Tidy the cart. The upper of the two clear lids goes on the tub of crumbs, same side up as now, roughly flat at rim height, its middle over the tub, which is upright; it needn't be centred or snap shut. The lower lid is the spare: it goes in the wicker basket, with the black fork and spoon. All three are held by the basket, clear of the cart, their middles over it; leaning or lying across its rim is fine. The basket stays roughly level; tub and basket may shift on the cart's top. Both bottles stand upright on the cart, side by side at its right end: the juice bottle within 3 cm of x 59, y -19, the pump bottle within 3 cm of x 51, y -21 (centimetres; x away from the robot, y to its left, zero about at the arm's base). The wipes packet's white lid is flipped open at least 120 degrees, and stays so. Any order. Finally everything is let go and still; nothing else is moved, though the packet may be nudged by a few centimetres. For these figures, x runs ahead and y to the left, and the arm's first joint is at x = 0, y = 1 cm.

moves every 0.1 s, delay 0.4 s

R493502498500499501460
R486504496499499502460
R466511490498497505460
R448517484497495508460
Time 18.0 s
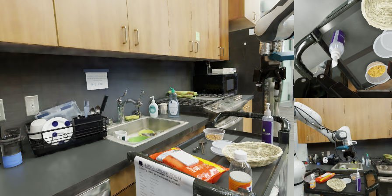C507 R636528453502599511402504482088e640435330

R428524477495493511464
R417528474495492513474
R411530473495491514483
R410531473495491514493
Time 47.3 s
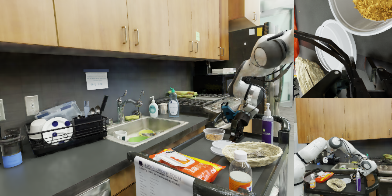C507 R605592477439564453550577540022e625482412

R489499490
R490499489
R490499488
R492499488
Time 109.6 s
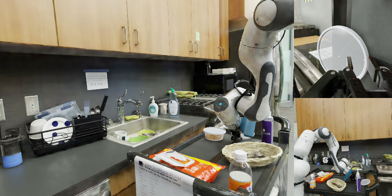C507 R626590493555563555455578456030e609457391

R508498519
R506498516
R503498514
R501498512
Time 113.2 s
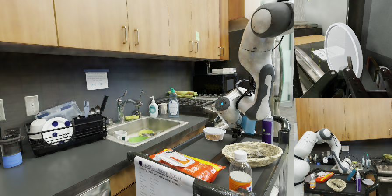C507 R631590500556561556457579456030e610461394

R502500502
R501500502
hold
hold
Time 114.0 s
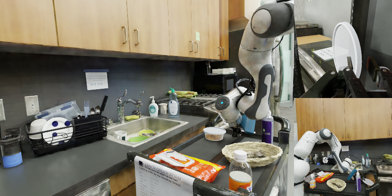C507 R631589502556561556458579456030e610461394

hold
hold
hold
hold
hold
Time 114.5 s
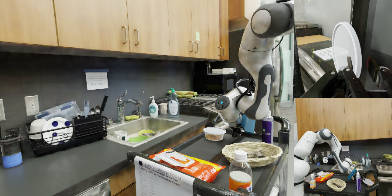C507 R631589502556561556457579456030e610461394

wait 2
R500496500500500500470
R502493501500500500470
R503486501500501500473
R503481501500501500482
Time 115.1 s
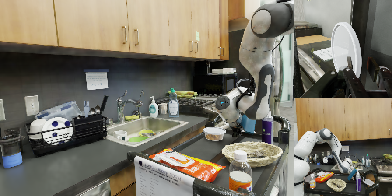C507 R632589502556561556457579456030e610461394

R502473498500500500486
R500466494500500500489
R495454488500500500492
R492442481499500500492
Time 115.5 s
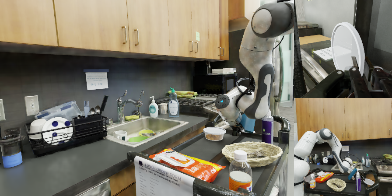C507 R632587503556561556457579456014e611460394

R485431470499501500492
R480424461
R473430443500505499492
R468439429500508498492
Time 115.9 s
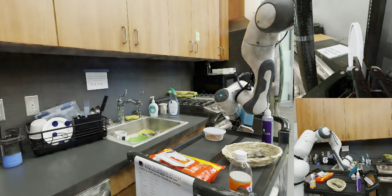C507 R631579506555562556457579456009e613456391

R465462410501515497492
R464482398501520496492
R465496392502524496492
R466502392503526495492
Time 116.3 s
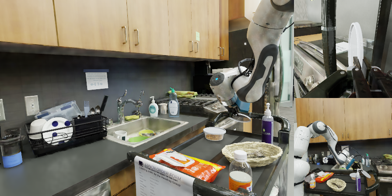C507 R624560500556562555455579458009e616447379

R468502396504527495492
R469501399505527495492
R471501404505527495492
R471503408505527494492
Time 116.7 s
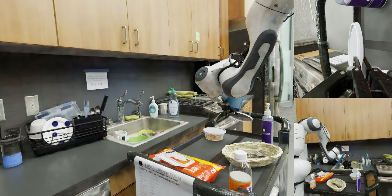C507 R610555474567560543450580466009e616441366

R478517430505522494492
R484529450505517494492
R494534474504511495492
R501533489504508495492
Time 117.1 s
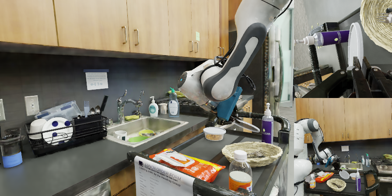C507 R598557443578558524446581480009e610441362

R503524498504505496492
R502517501504504497492
R501510502504503498492
R501506502504503499492
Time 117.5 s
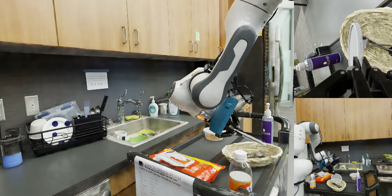C507 R592565427582556512445583488009e604444363

R502503502504502500492
R502501502504502500492
R503499501504502499492
R503498501504502499492
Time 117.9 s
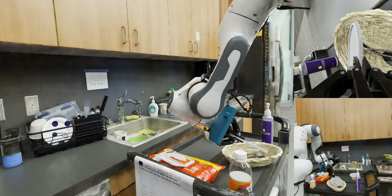C507 R592571426584554511447584489009e599447367

R504498501504502499492
R504498501504502499492
R504498501504502499492
R504498501504502499492
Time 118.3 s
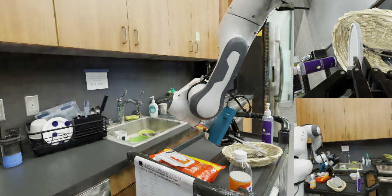C507 R592572427584554511447584489009e599448367

R504498501504502499492
R503498501504502499492
R503498501503501499492
R502498500
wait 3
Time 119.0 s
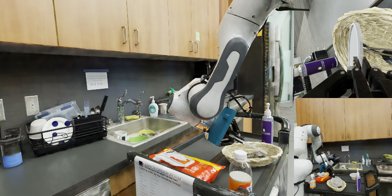C507 R592572427584554510447584492009e599448368

hold
hold
R502499500
R502499500
R502499500
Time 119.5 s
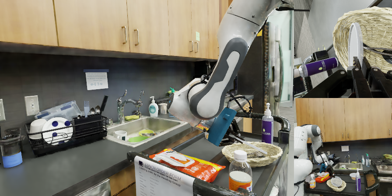C507 R592572427584554510447584493009e599448367

R502499500
R502498500
R502498500500500499524
R502499500500499499524
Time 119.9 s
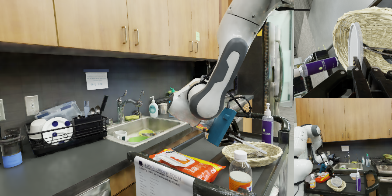C507 R592572427584554511447584493009e598448367

R500503500499499503523
R498507500499499507514
R491509500499499511505
R486510499498500514500
R481502496498500512500
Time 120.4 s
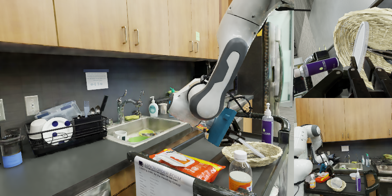C507 R593572427584553511447585493023e598448367

R477494494498501510500
R479475493498501507500
R479459493498500506500
R479449483497503510500
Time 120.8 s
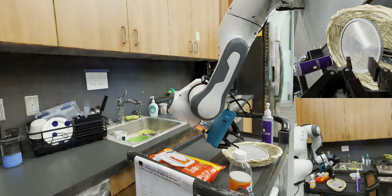C507 R590575427581558512442581493032e599447367

R478446472496505515500
R475453449495510526500
R473461431496514534500
R474467418498516540500
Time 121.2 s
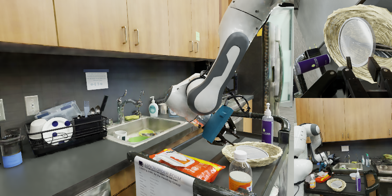C507 R585570427578562511438578494032e601445364

R476471413501517543500
R478474413505518543500
R480475415508518543500
R484482425509516538500
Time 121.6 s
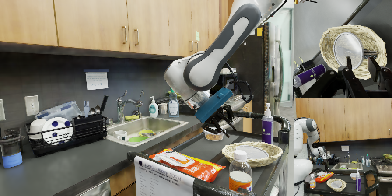C507 R575559414563578500422563500032e614439354

R487488435510515533500
R494501455508511524500
R497513472506508517500
R499516487504505511500
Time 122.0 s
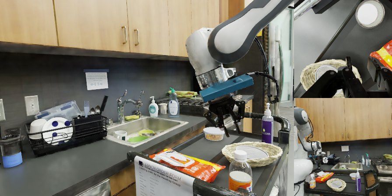C507 R566552390527596493406528517032e638434337

R498515495502504507500
R497508499502503505500
R495502500501502504500
R495499501501501503500
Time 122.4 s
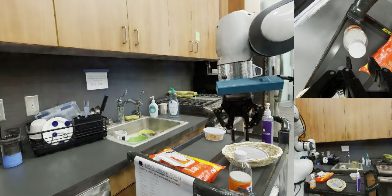C507 R564552376505600498404506527032e657438325

R495498501501501503500
R495498501501501503500
R495498501501501503500
R495498501501501503500
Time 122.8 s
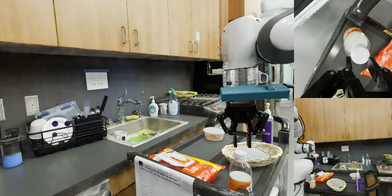C507 R564555375503600499404503529032e658439324

R495498501501501503500
R496498501
R498498501
R500499501
R501499502
R502499502
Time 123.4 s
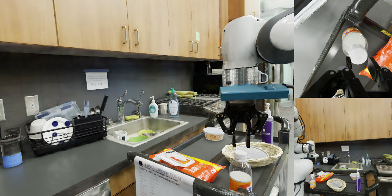C507 R563555375501600499404501529032e658439324

R502499502
R502499502
R501499502
R501499502
R501499502
R501499501
R501499501501500501530
R501499501500500501530
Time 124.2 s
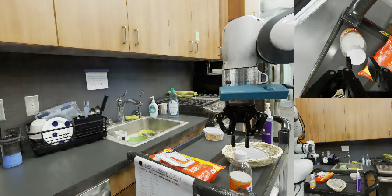C507 R563555375501600499404501530032e658439324

R501499500500500500528
R501499500500500500519
R501499500500500500510
hold
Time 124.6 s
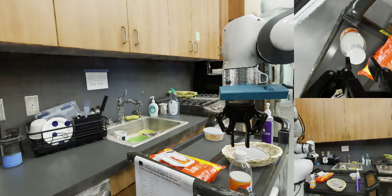C507 R563555375500600500405500530039e658439324

hold
hold
hold
hold
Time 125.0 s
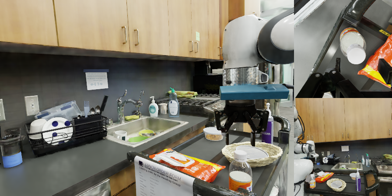C507 R563555375500600500405500530063e659439323

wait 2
R501507499
R501514497
R500521497
R499526496
R498524498
R497520499
R496514500
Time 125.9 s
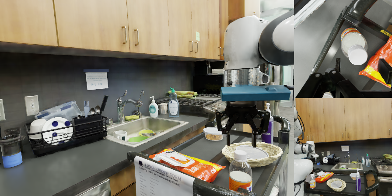C507 R564556375500600500405500530063e659439323

R495509500
R495506500
R495504500
R495504500
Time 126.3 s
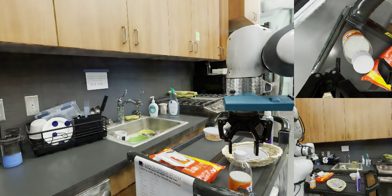C507 R564562374499600500405499530063e657438324

R495503500
R495503500
R495503500
R495503500
R495503500
R496503500
R496503500
R496501500
R497500500
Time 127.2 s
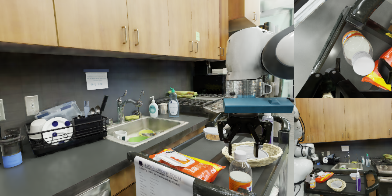C507 R564563374499600500405499530063e655438325

R497499500
R497498500
R496498500
R496498500
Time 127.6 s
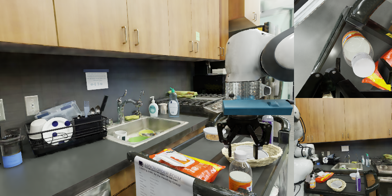C507 R564564374500600500405500530063e654437326

R496498500
R497498500
R497498500
R497498500
R497499500
R498499499
R498499499500500500460
R498499499500500500460
R498499499500500500460
R498499499500499500460
R498499499500499500460
R499499499500499500466
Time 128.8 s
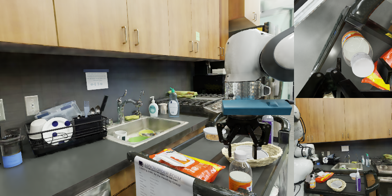C507 R564564374500600500405500530056e654437326

R499499500500500500466
R499499500500500500466
hold
hold
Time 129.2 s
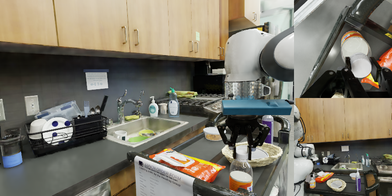C507 R564564374500600500405500530035e654437326

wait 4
R499493500
R499487501
R500469502
R503452503
R511439516500507500490
R519433528500512500490
R533438551501518500490
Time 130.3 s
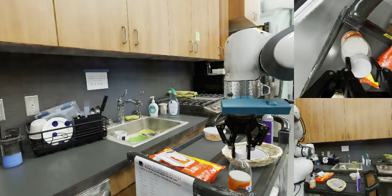C507 R563563374499600500405499530035e655438326

R544446569501521500490
R551459582501522499490e491501483
R554470587500522499490e479494494
R554479589500520498490
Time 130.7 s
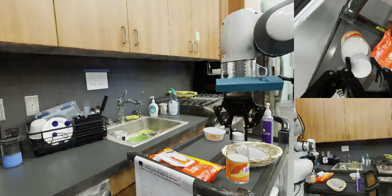C507 R563548378500600499407500537035e659440322

R553486590499517497490
R552493591498516497490
R551497592498515497490
R550500595499515497490
